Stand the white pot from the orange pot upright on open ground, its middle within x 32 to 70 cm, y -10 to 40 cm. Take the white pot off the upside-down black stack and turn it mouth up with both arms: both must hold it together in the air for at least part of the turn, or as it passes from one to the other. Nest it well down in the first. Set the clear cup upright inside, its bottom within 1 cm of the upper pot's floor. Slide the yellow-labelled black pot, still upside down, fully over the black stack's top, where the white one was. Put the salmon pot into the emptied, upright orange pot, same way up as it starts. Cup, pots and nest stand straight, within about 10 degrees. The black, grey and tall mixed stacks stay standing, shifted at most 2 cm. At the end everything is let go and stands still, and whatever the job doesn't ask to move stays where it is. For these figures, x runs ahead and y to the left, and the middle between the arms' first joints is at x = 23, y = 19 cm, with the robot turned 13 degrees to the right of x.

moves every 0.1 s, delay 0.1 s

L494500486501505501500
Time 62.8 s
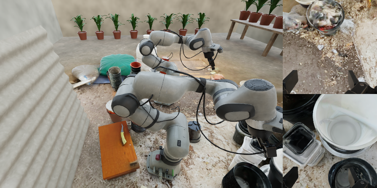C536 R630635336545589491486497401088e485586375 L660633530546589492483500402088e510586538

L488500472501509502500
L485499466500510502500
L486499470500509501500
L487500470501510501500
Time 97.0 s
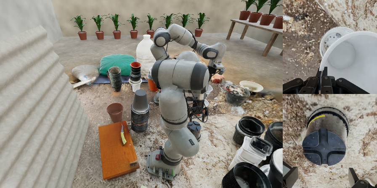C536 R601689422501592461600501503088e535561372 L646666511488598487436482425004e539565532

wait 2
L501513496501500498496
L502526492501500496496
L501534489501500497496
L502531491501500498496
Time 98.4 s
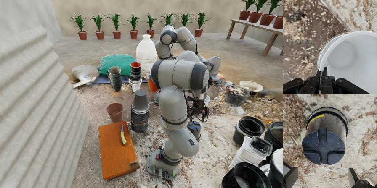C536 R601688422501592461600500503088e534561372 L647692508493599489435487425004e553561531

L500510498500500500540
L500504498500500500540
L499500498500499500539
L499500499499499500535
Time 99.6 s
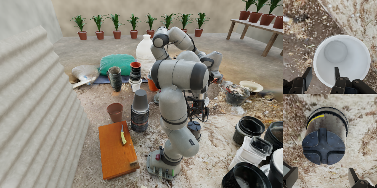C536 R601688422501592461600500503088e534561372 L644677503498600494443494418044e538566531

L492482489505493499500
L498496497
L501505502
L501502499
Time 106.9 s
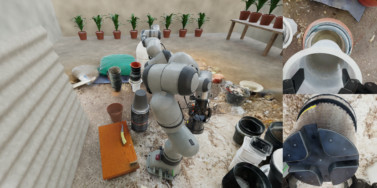C536 R598681413495592461599499486084e523563367 L538645588506600492595497530070e531594478

L501500500500500500518
L501500500500500500518
L501500500500500500518
L501500500500500500518
R491489503500496500490 L511501509500505500518
R482479506500492500490 L522502518500509500518
R476472509500491499490 L529503523499510501518
R477475508500491500490 L528502522499510500518
R480478507501491501490 L527501517500510500518
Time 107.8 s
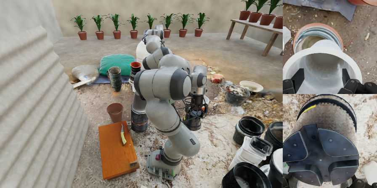C536 R591672415501592460600498498084e515565361 L547646594504600491598498518070e528590484

R480477507501491501490 L528501515500510500518
R478475507501491500490 L531502512499510500518
R478475508500492500490 L532503511499510500518
R479476508500492501490 L531502508500510500518
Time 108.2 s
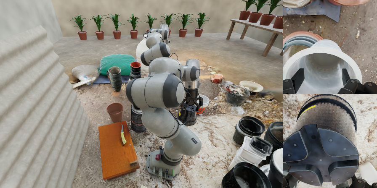C536 R583662419506592461599498512083e509569354 L560647600502600490600498502070e525585493

R479476507500491501490 L532502505500510499518
R479476507501491501490 L532503502499510499518
R478476507500491500490 L533504501499510500518
R479476507500491501490 L533503499500510501518
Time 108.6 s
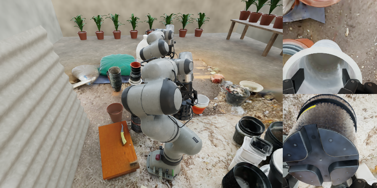C536 R574651422511592463597498525083e506572348 L573648601501599489599497487070e523582501

R480476508500491501490 L533503497500510500518
R480475508501491501490 L532503495500510500518
R479476507500491500490 L532503494500510500518
R479476507500491500490 L533504492500510500518
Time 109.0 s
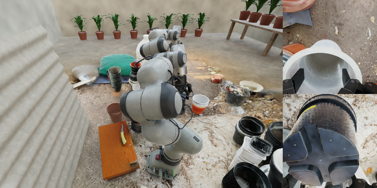C536 R566641425516592465592499538083e505573343 L587650599499599490596498471070e523579507

R479476507500491500490 L532504491499510500518
R480475508500491501490 L530504489499510500518
R479476507500491501490 L531503488500510500518
R479476508500491501490 L530503486500510500518
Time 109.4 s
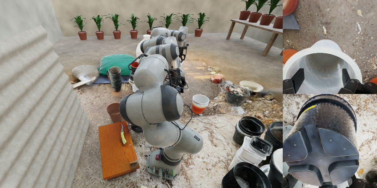C536 R557630429521592467586499551083e505574341 L601651595497599489590498457070e524576514

R479476508500491501490 L529504484500510500518
R479476509500491500490 L528504483499510500518
R479476509500491500490 L527504482499510500518
R478477509500490501490 L526503481500510500518
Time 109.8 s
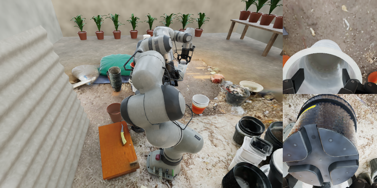C536 R548620432525592471578498563083e507573340 L613653588495599490582498443070e525574519

R478477508500490501490 L526503479500510500518
R476481509500489501490 L524504477500510500518
R474484510500488500490 L523504477499510500518
R472491512500488500490 L522504475500510500518
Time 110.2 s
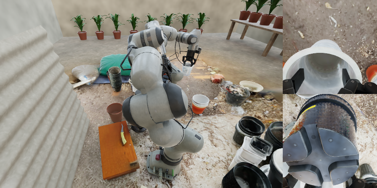C536 R538611436529593476566498575083e509572340 L623655578493599490573499431070e526572523

R471495512499487501490 L521503475500510500518
R470498512499487501490 L520503473500510500518
R470497513500487501490 L518504473499510500518
R469498513501486501490 L517504471500510501518
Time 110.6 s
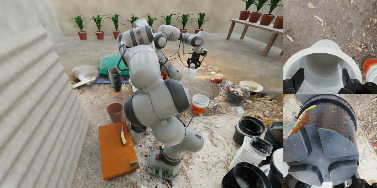C536 R525609441533592482550499586083e510571341 L631656567491599492561499421070e528571527

R470499513500486501490 L515504471500510500518
R470500512500487501490 L514503470500510500518
R470499513500487501490 L512504470499510500518
R483499508500492500490 L510504469499510500518
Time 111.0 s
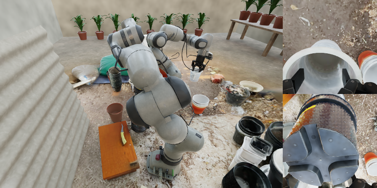C536 R512609446536593489531499595083e512570342 L637658554489599493548499412070e530570531

R496500503 L510504468500510500518
R503500501 L507503468500510500518
L506503467500510501518
L504504467500510501518
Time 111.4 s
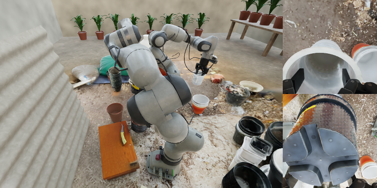C536 R509609447537593490527499596083e512569343 L640659540488599495534499406070e531569534

L503504467500510500518
L501504467499510500518
L499504468499510500518
L497504467500510500518
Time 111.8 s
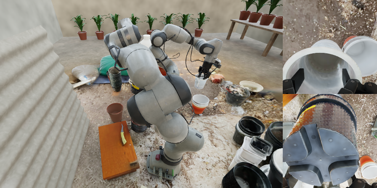C536 R510609447537593491527499596083e512569343 L640661526486599497519499402070e533568536

L496504467500510500518
L495504467500510500518
L494504468500510500518
L493503470500509500518
